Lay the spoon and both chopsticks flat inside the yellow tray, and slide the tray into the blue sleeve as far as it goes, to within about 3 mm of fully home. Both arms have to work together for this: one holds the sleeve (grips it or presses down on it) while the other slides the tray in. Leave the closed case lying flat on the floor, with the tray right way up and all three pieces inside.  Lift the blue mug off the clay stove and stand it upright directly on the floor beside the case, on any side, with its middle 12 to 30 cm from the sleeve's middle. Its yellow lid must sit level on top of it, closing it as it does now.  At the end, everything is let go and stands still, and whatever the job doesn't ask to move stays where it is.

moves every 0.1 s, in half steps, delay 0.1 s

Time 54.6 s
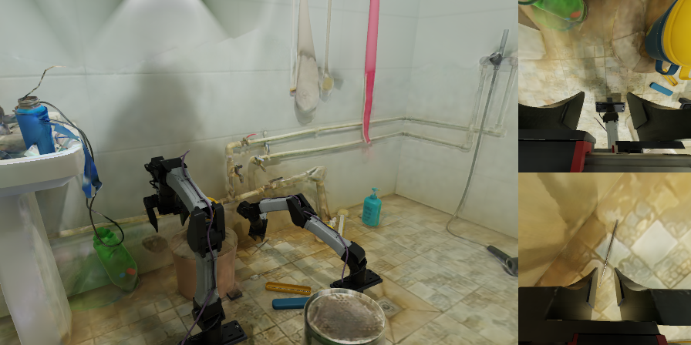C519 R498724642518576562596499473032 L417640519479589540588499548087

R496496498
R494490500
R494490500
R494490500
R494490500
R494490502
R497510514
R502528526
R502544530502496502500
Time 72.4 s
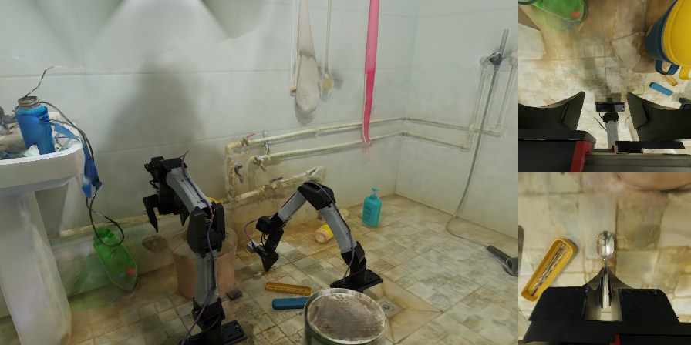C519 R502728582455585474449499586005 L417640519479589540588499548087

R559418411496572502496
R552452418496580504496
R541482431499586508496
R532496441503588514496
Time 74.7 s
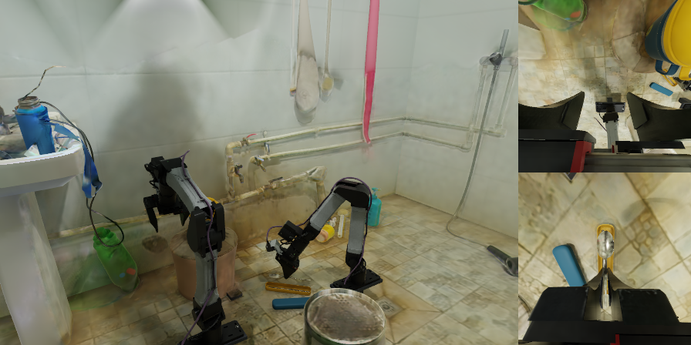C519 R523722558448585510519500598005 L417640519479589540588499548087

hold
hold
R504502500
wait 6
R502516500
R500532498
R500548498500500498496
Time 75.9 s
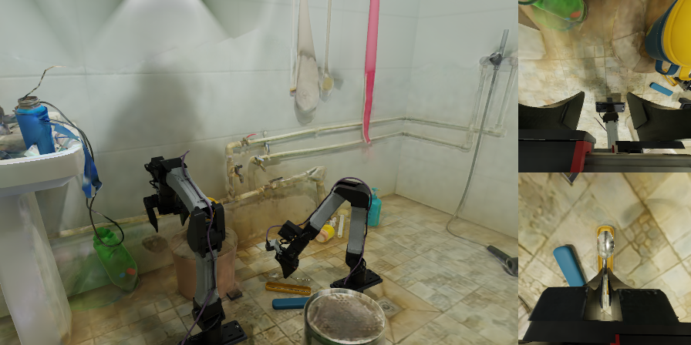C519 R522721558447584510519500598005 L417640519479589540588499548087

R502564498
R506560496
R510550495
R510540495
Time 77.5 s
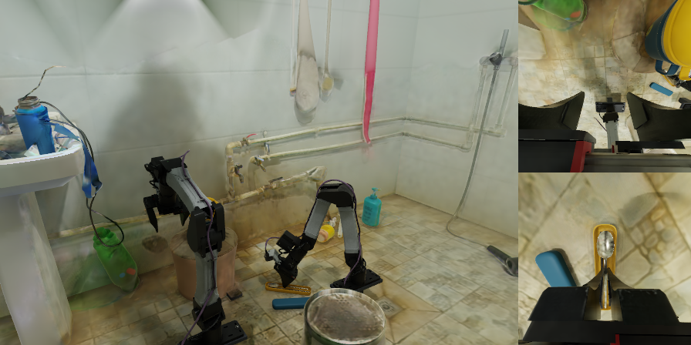C519 R522734558449585510519500598005 L417640519479589540588499548087

hold
hold
hold
hold
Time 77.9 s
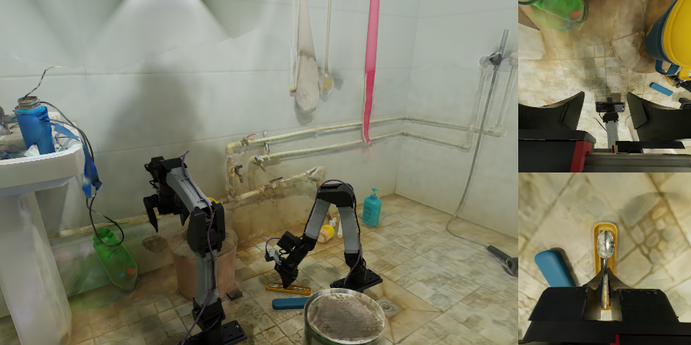C519 R522734558448585510519500598005 L417640519479589540588499548087

R500500498500500498514 L512512493500508500500
R500500498500500498509 L523524486498516500500
R500484500500500500507 L546548474496532498495
R500468502 L560556471500546502495
R500454502 L574564472502558502494
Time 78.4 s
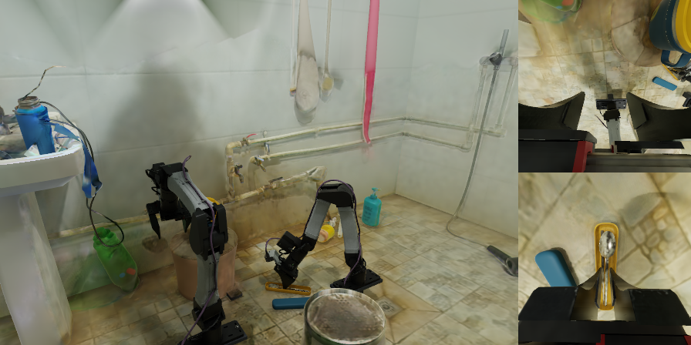C519 R522734558449585509518500598014 L421647515484592536591499542084

R498442502 L577568478504564504500
R494452504500502502517 L577570484504568504500
R496468504500502504517 L577574488504568504500
R500482502500502504530 L580574492504568504495
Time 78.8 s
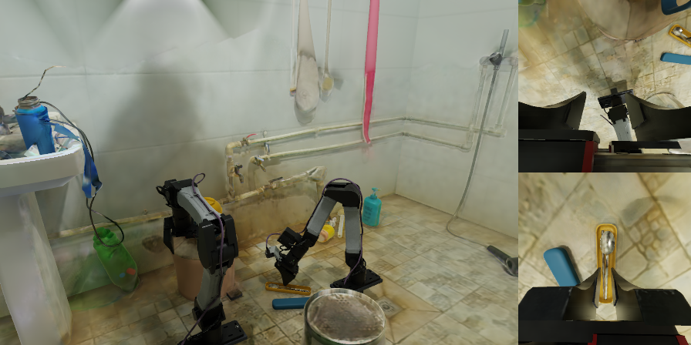C519 R522729558448585510518500598025 L434659508496593536599498514080

R500484502503502508519 L580574494504566504495
R500484502503502508524 L582574500504566504494
R498484502503502510513 L583576504502564502500
R492504505503502510509 L581574508502560502500
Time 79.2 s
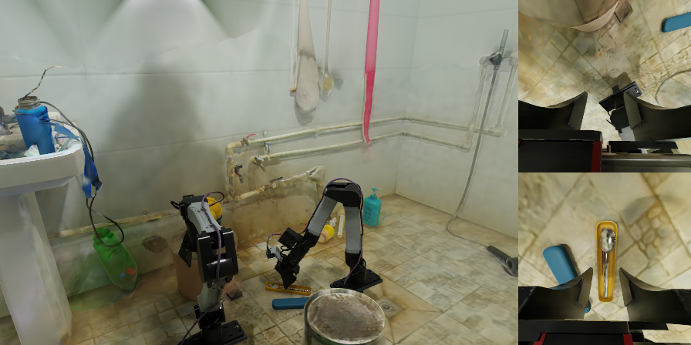C519 R523729557448585510518500598057 L448673504508594533598499480074

R490524505503502510500 L579572512504556502500
R490538505501502508500 L561556513506542502500
R494546504 L545540515508532503500
R492524505501502508500 L521520516508516501500
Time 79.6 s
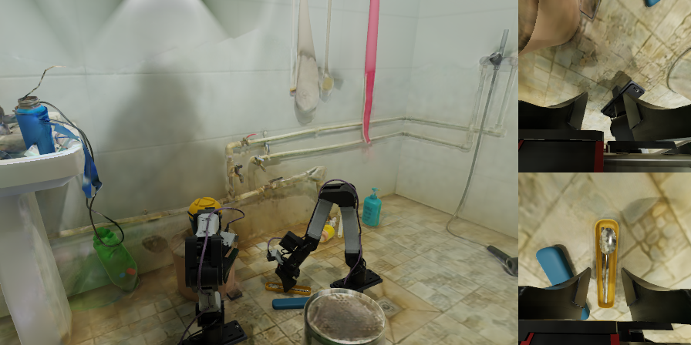C519 R524734557447585510518500598061 L461684503517595526588497452073

R486502507503502510500 L509508513508506501500
R486492507503502508500 L501502508506500502500
R490492505500502506500 L498502504
R496494504
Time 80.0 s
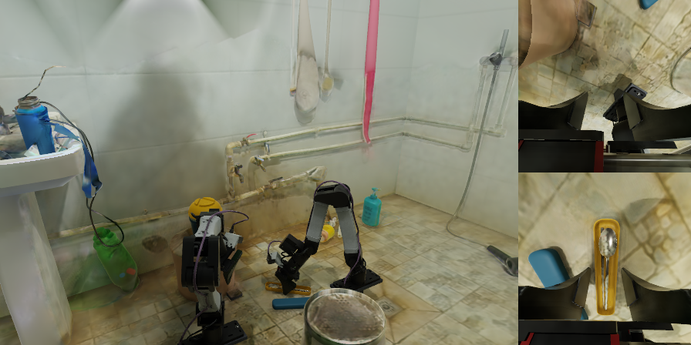C519 R523737557446583510518500598061 L463686504518594528585499448073

R496496504
R498496502
hold
hold
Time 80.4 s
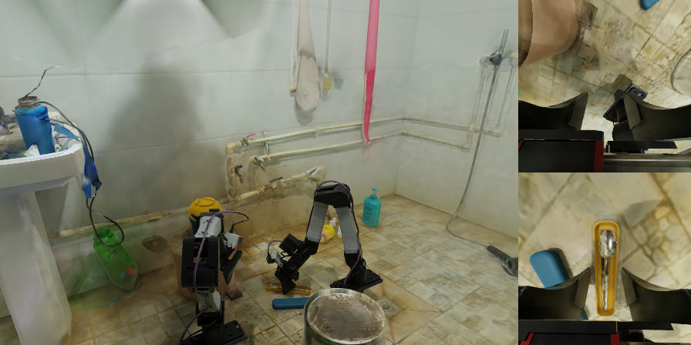C519 R522736558445583511518499598061 L463686505518594529585500448073

hold
hold
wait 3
R498498500500500500460
R498496500500500502460
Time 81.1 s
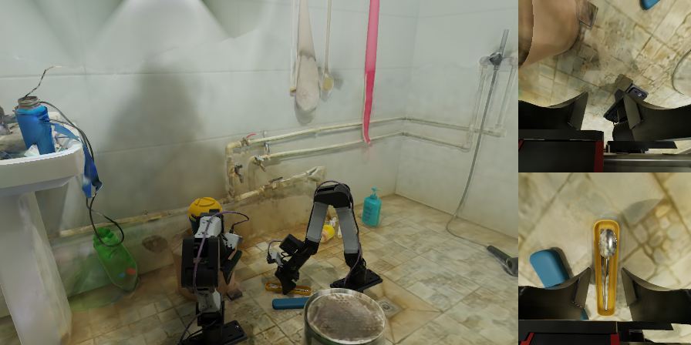C519 R522737557445583511519500598054 L463686505517594529585500448073

R498498500500500502460
R498498500500500500460
R496496500500500500460
R498496500500500500460
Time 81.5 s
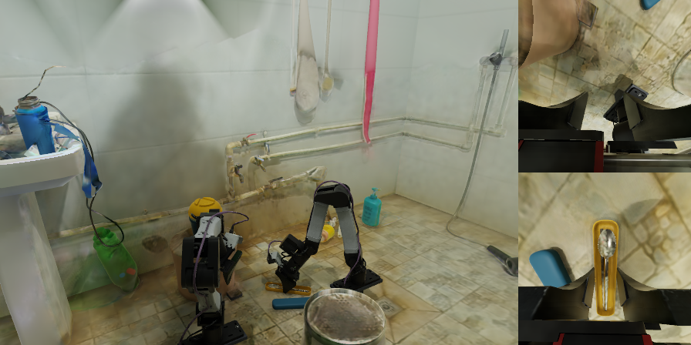C519 R523737557445583511519500598041 L463686505517594529585500448073

R496472502
R498446502
R498418500 L527518512504512498500
R500406500500498498490 L552534522508524493500
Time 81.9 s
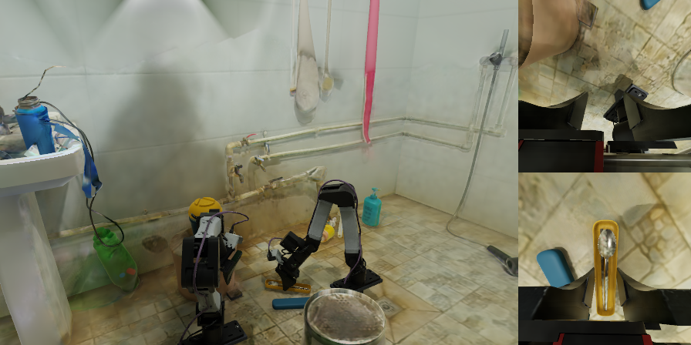C519 R522731558443582511519499598041 L463686505518594529585500447073

R533416508500482494490 L592560543515542489500
R567430515499468490490 L617574563521552482500
R610460522499446484490 L640584580524560474500
R630482518499428484490 L649584591526562468500
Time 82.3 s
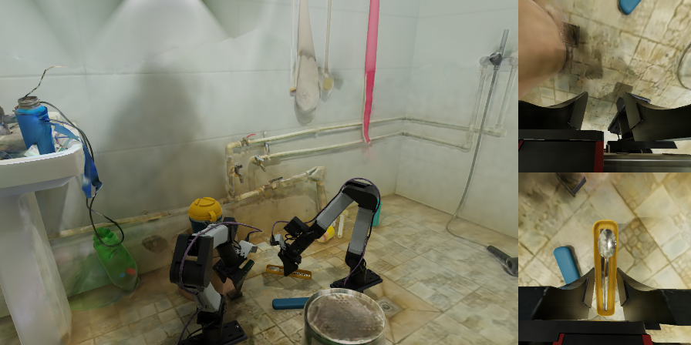C519 R525716562439578511515498599041 L476697507527592527570500429073

R641508507497414484490 L656578598529564462500
R642522495493404486490 L662572604533568457500
R635536488491398491490 L666568604533572453500
R623542487490396497490 L668568599529574454500
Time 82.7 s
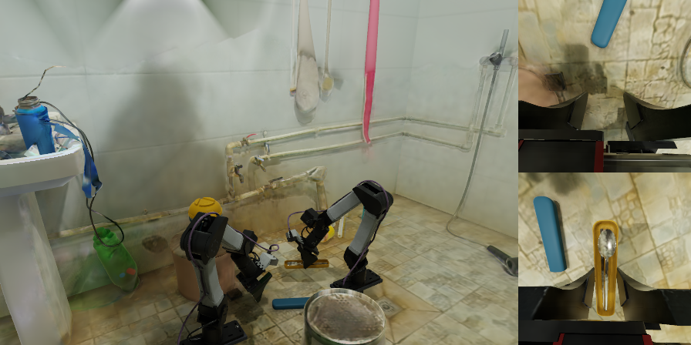C519 R546715570445583497489496599041 L496714515545588518545495411073

R595538485490406503490 L649546591527566456500
R577532484490416507490 L635520588527556458500
R542516477491436509490 L593496563523538466500
R512500471491456511490 L557490538516526477500
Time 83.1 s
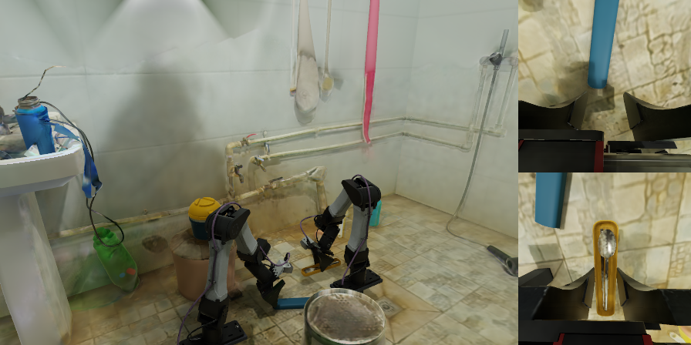C519 R562723573453585477456499590041 L514725525561579508519495402073

R500492472491472509490 L531488518511516483500
R498492472486484505490 L523492512505512488500
R498492472484490503490 L519494511503510490500
R498492472484494503490 L517496509503510492500
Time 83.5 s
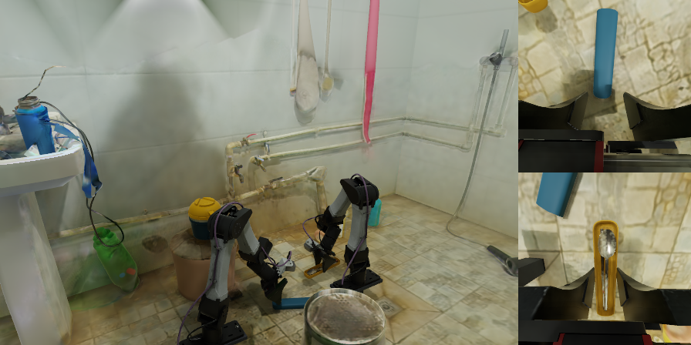C519 R563723572454585474444495583041 L518724528566575508513499401073

R500494474484496503490 L515498509502506494500
R502496474484498501490 L509498507502504496500
R502498480488500499490 L504498504
R503498488492502499490
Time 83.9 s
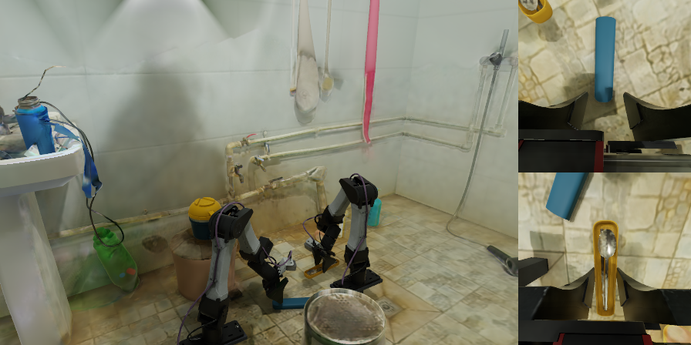C519 R562722570453582468442498581041 L520724528568573506509500400073

R502498494
hold
hold
hold
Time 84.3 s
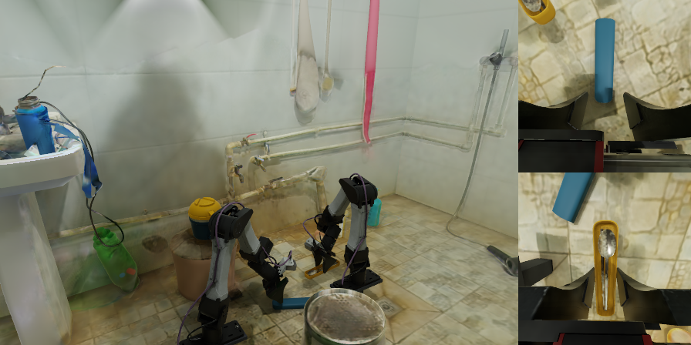C519 R562722569453582466442501581041 L520724528569572506509500400073

hold
L500526506500502500500
L503552510
L503564508
L502554504
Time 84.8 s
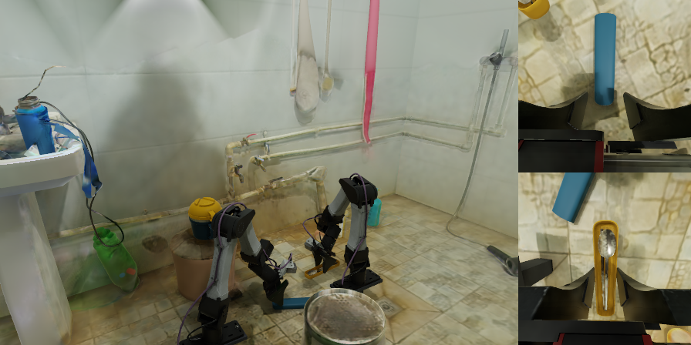C519 R562722569453582466442501581041 L520729529568573504508498400073

L505524508
L504508506506502498500
hold
L498502498
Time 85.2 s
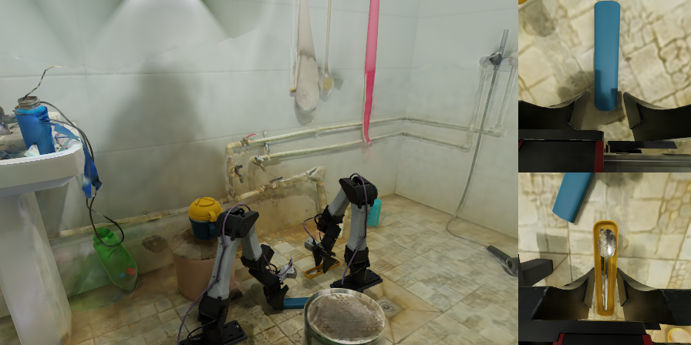C519 R562722569453582466442501582041 L521734530569573505508500400073

L496504496
L498504494
L498504494
L498504494
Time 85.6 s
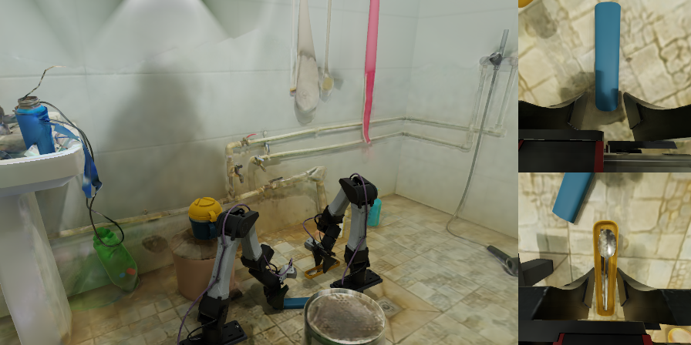C519 R562722569453582466442501582041 L521734530569572505507501400073

L498504494
L498504494
L498504494
L498504494
L498504494
L498502494498500500460
L498502496498500500460
L498500498498500500460
L498502498498500500460
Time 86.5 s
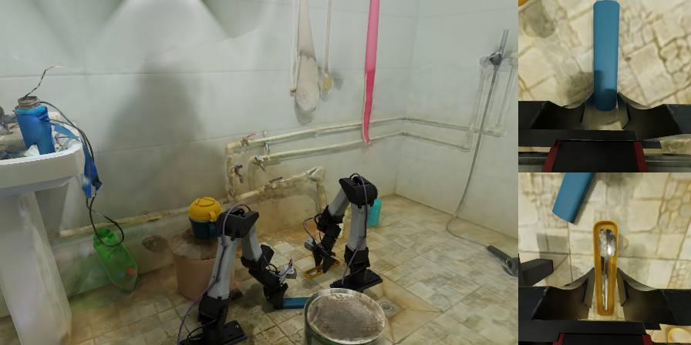C519 R562722569453582466442501582041 L521734530569572505507500400047

L498502498498500500460
L498500498498500500460
L492496501500488500490
L486490501500474498490
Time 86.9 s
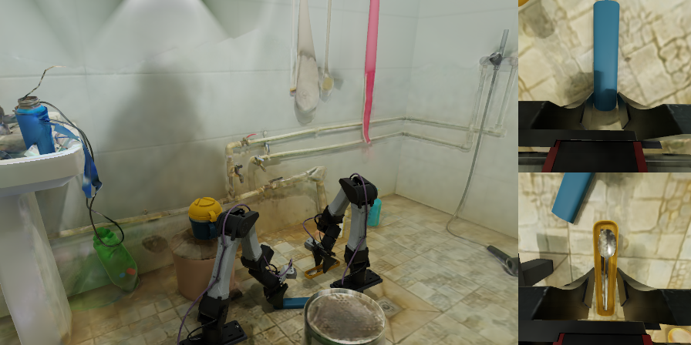C519 R562722569453582466442501582041 L521734529569572505507500400047

L474488506500452498490
L465484509498432500490
R502516502 L459490521498420506490
R502532502 L460496529499412508490
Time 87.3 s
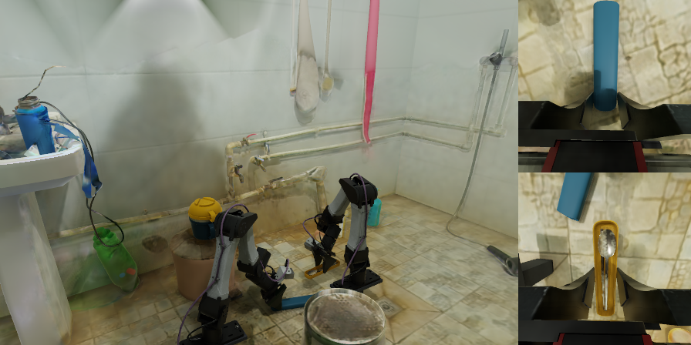C519 R562722569453582466442501582041 L517734528568571518528498404047

R502550500 L470502532497428512490
R504558496 L474508526495442516490
R505560490 L475508520495460516490
R505556490 L475508514495470516490
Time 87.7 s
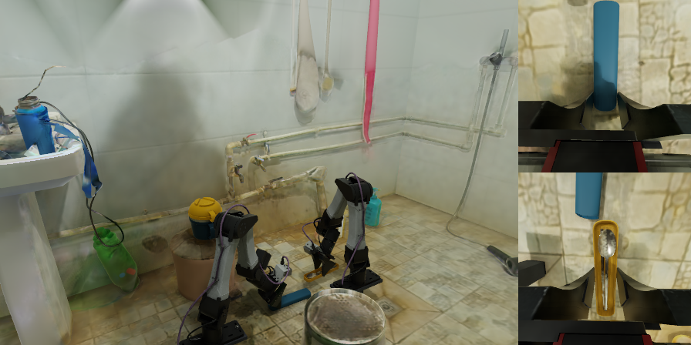C519 R562728570453582466443501582041 L516734530561573532548498412047

R505538492 L475508510495476514490
R505522492 L477508508497480514490
R505510490 L479506508497484512490
R509508483 L480506506497486512490
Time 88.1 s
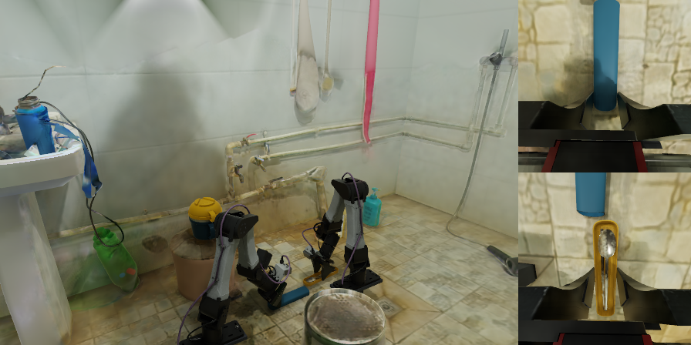C519 R562733572453582468443499582041 L516734531558574535553498415047

R509508481 L480506506497488512490
R509506481 L482506501499490510490
R505504490 L486506497499494508490
R504502494 L490504495498496504490
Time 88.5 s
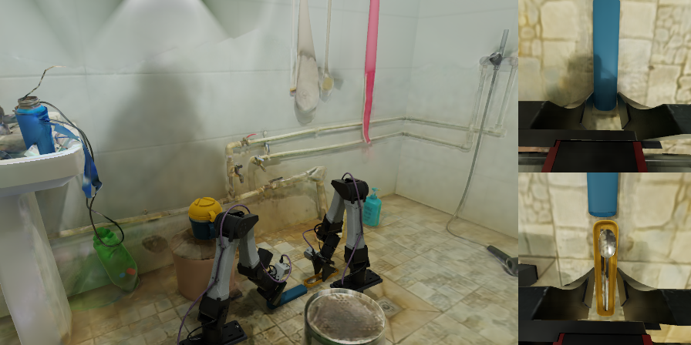C519 R562734570453582467443500582041 L515734533554575537557500418047

L492504495
L494504494
L496504494
L496504494
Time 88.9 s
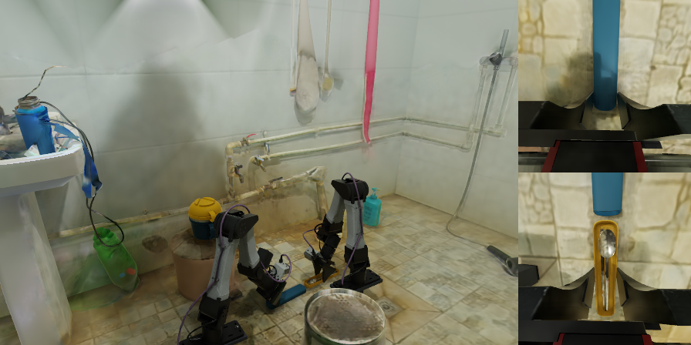C519 R563734569453582467443501582041 L514734533553576538559500419048

L496504494
L496504494
L496504494
L498504494
L500504494
L500504496
L500504496
L500504496
L500504496
L500504496
L500504496
L500504496
L500504496
L502502496
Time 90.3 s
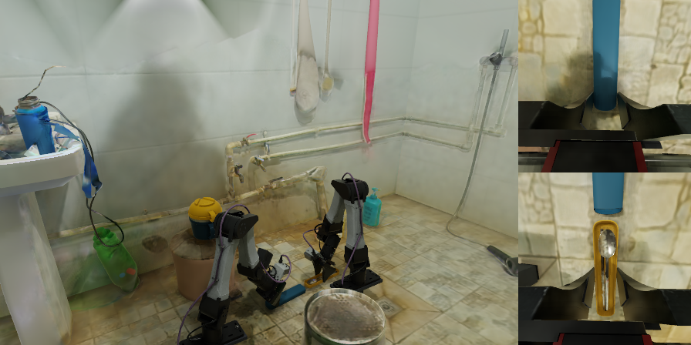C519 R563734569453582467442501582041 L514734533553576538558500419048

L502502496
R494502498 L500504496
R486502497 L500502498
R486502497 L500504496
R488502501 L500504496
R490500503 L500502496
R490500503 L500502496
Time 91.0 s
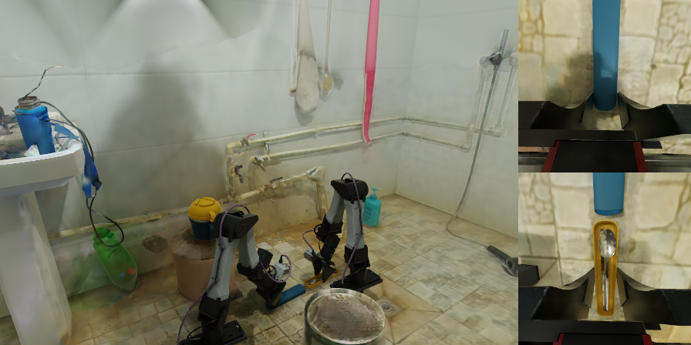C519 R562734569454582466442501582041 L514734533553576538558500419048

R490500503 L500504496
R490500503 L500502496
R492500503 L500502496
R494500502 L502502496
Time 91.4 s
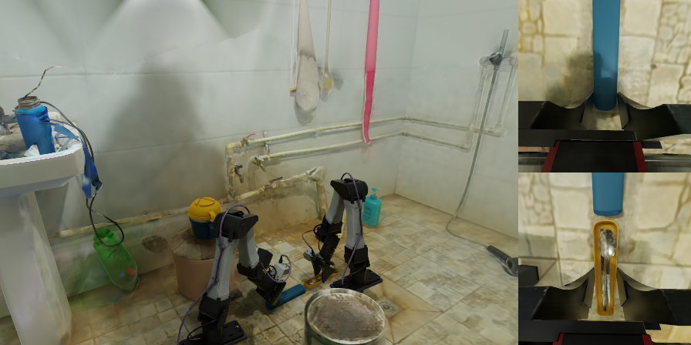C519 R562734569454582466443501582041 L514734533553576538558500419048

R496500502 L502502496
R496498500 L500502496
hold
hold
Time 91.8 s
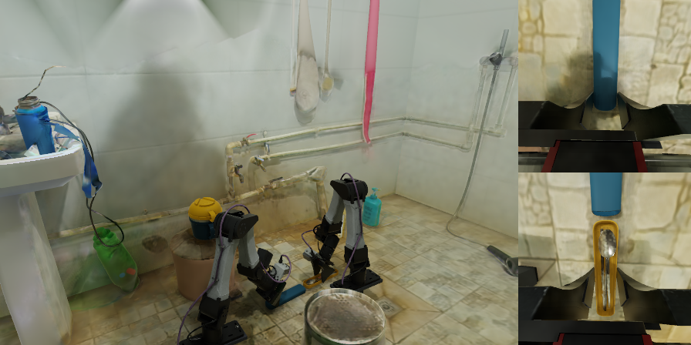C519 R561734569454582467443501582041 L514734533553576538558500419048

L500502496
L500504496
R490498495500498502490 L500502496
R479498490 L500502496
R473498484502498504490 L500502496
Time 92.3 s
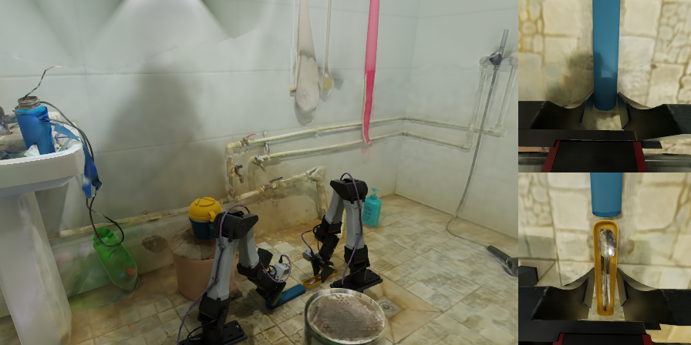C519 R561734569454582466442501582041 L514734533553576538558500419048

R469498482 L500504496
R467498486 L500502496
R459496483501502508490 L502502498
R448494476501504508490
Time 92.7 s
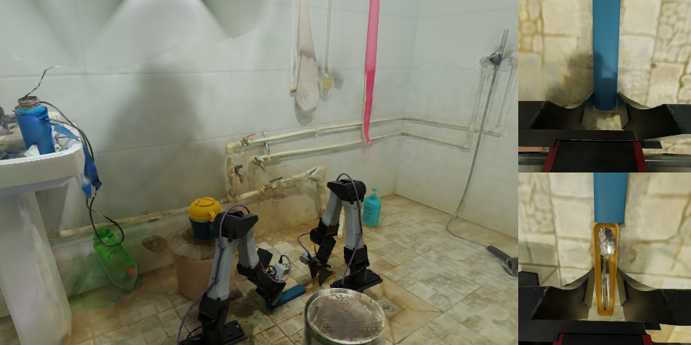C519 R557736566456583466440501580041 L513734532553576538558501418047

R443492466498504506490
R441492464500506506490
R443492466498508504490
R460492481498510504490
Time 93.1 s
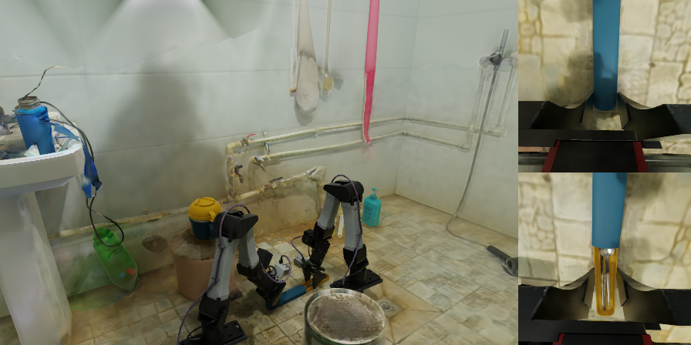C519 R548736559455583465439500579041 L514734532554576537557501418047

R477492494498510504490
R490492503500508504490
R492492507502504504490
R492492507504502504490
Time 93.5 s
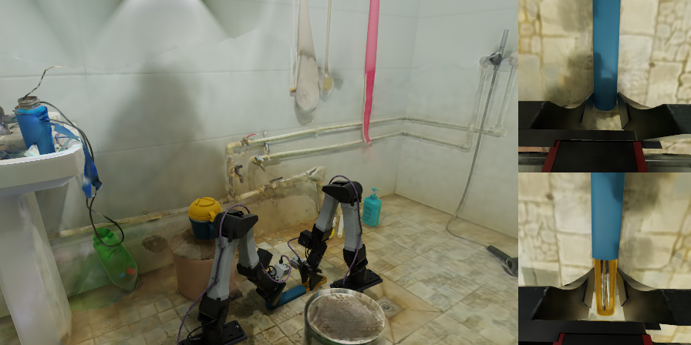C519 R546736558455582465441502581041 L514734532553576537557500418047

R492492507504502504490
R492492507504502506490
R492494507
R494496506
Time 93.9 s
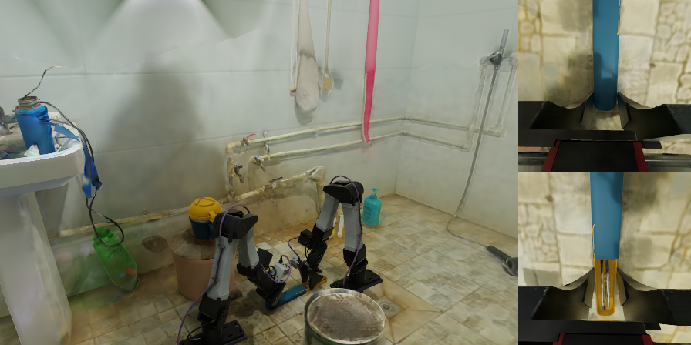C519 R546736558454582466442501581041 L514734532553576537558500418047

R494496506
R494498504
R494498504
R494498504
R496498504
R496498504
R496498502
R496498502
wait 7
R498498502500500500516
R498498502500500500516
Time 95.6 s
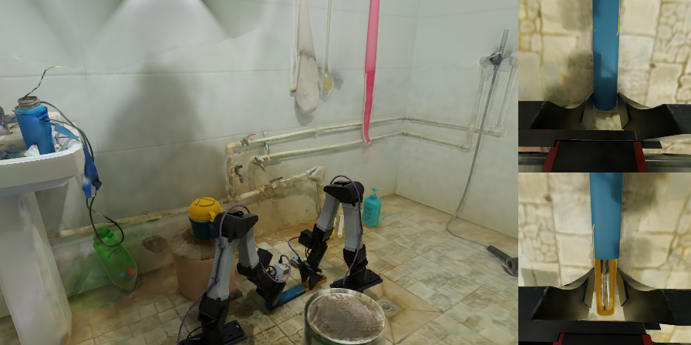C519 R546736558453582467442500582041 L514734532553576538558500419047

R498498502500500500515
R504502500
R506504500
R506506500
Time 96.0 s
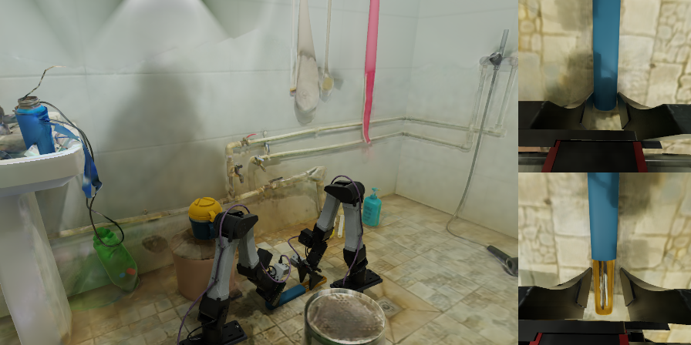C519 R545735558451581467442498581056 L514734532553576538558500419047

R506504500
R510480505
R517456509
R552444530500506496492
R590444549498514494492
R629470556493520490478
